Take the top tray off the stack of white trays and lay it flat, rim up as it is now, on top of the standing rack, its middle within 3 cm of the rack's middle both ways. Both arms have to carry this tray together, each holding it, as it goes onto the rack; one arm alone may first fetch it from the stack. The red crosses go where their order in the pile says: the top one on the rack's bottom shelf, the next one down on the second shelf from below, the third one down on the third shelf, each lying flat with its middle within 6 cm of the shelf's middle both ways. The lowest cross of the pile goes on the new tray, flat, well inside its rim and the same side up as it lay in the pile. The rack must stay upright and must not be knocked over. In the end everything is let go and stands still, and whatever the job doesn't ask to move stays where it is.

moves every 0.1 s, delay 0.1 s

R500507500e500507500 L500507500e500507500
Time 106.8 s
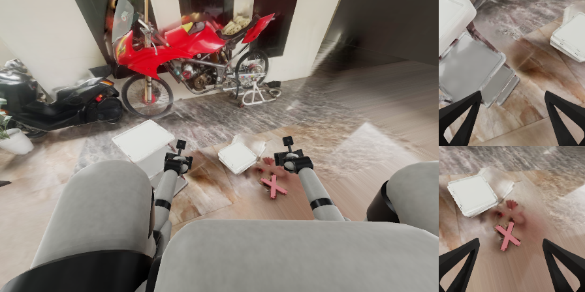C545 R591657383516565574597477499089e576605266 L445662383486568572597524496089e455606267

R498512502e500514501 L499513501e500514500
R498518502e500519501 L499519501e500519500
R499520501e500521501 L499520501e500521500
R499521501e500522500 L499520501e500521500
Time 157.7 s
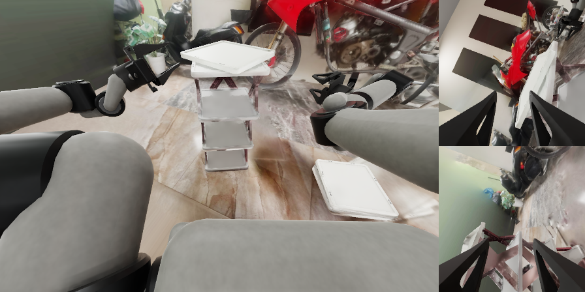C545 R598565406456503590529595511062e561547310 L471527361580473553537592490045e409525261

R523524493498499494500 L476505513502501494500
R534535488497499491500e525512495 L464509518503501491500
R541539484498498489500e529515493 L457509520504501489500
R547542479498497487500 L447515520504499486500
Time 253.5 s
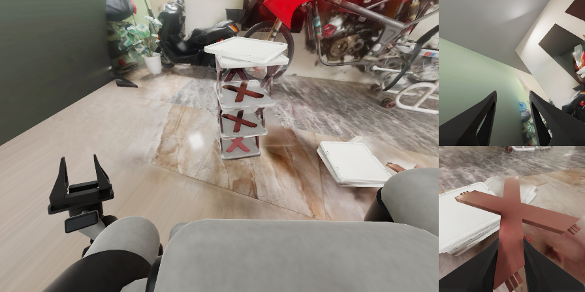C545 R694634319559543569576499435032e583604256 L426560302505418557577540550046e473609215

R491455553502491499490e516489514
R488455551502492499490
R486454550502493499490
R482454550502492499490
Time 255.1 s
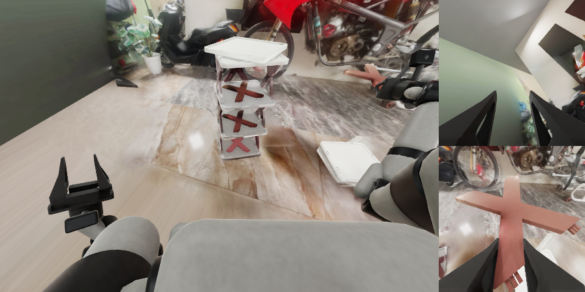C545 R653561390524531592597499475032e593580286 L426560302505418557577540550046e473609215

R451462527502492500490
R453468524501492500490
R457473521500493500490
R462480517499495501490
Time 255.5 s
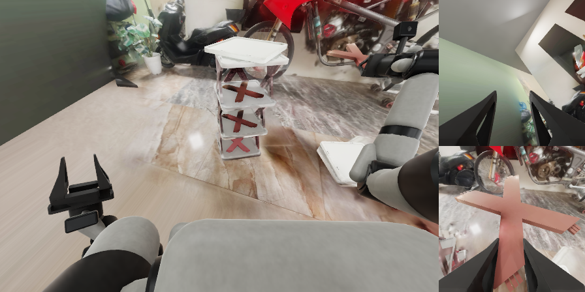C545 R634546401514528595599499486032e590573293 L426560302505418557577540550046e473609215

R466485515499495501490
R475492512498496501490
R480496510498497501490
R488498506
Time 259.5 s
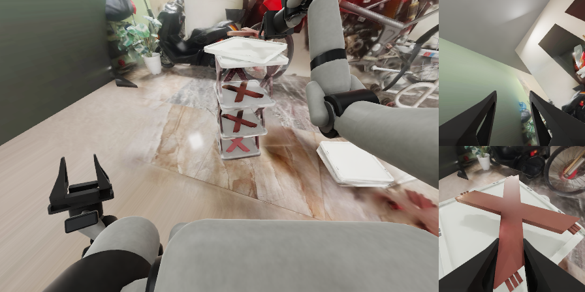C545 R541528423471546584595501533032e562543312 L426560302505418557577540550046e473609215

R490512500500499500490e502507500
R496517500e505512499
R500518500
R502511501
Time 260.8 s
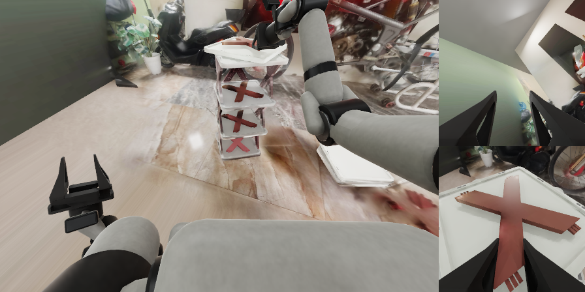C545 R537536423469547583594501534032e562548312 L426560302505418557577540550046e473609215

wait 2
R500501500500500500531
R500501500500500500531
R500501500500500500527
R500501500500500500508
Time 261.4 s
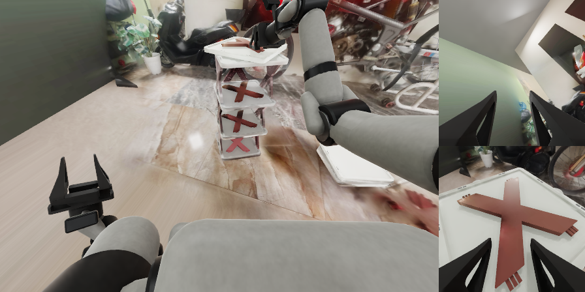C545 R537535423469547583594501534058e562548312 L426560302505418557577540550046e473609215

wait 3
R500496500
R500492500
R500482499
R500474498
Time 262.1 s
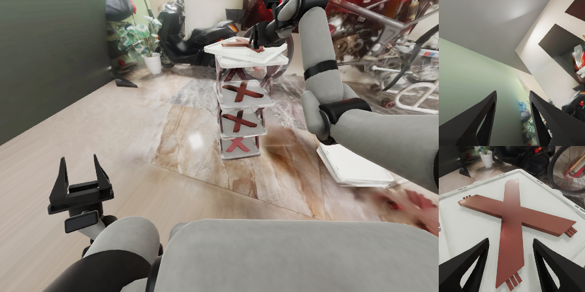C545 R537534423470547583594500534062e562546312 L426560302505418557577540550046e473609215

R502473491
R505476485
R509482476
R512485470
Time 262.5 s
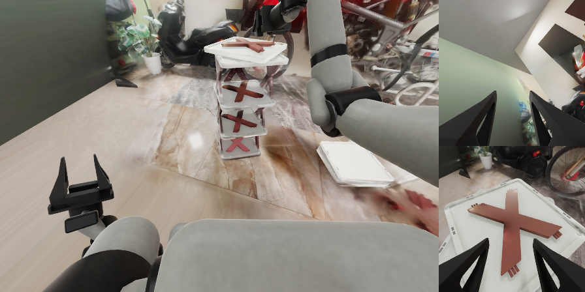C545 R538524419471547583594499534062e563542312 L426560302505418557577540550046e473609215

R514487467
R516491467
R514492473
R512493478
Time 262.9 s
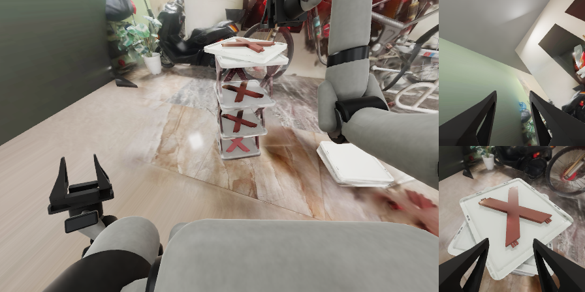C545 R542518406469546583594500535062e568546311 L426560302505418557577540550046e473609215

R510495486
R508495491
R503498495
R501498498
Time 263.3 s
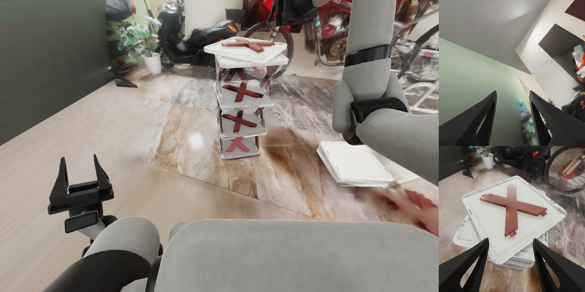C545 R545516401470547583594500534062e574545309 L426560302505418557577540550046e473609215

hold
hold
hold
hold
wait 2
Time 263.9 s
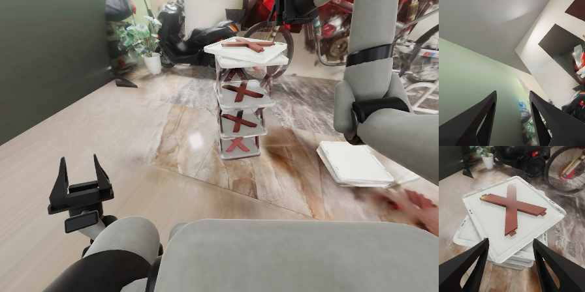C545 R546516400470547583594500534062e575545309 L426560302505418557577540550046e473609215

hold
hold
hold
hold
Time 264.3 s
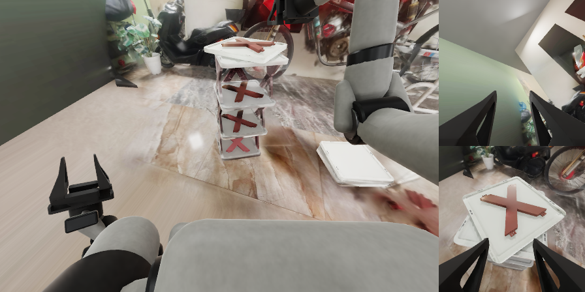C545 R546516400470547583594500534062e575545309 L426560302505418557577540550046e473609215

hold
hold
hold
hold
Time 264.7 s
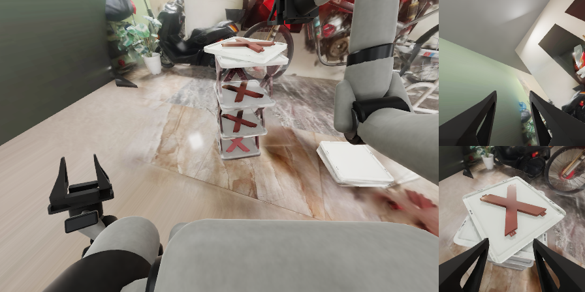C545 R546516400470547583594500534062e575545309 L426560302505418557577540550046e473609215

done
